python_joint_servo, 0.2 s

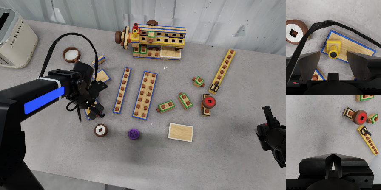R joints -25 74 46 -38 -10 45, 273 -351 182, 42 0 -91, 85 35 39, 0. L joints -6 113 66 -40 0 29, 334 222 62, 0 0 -100, 57 82 0, 53. Camera 134 1 757, 37 3 -93, 8 -100 0
right.servo_j([-0.443, 1.283, 0.802, -0.659, -0.183, 0.793])
right.gripper.move(0.000)
left.servo_j([-0.102, 1.974, 1.145, -0.693, -0.005, 0.506])
left.gripper.move(0.053)

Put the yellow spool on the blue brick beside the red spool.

left.servo_j([-0.102, 2.006, 1.132, -0.653, -0.005, 0.506])
left.gripper.move(0.054)
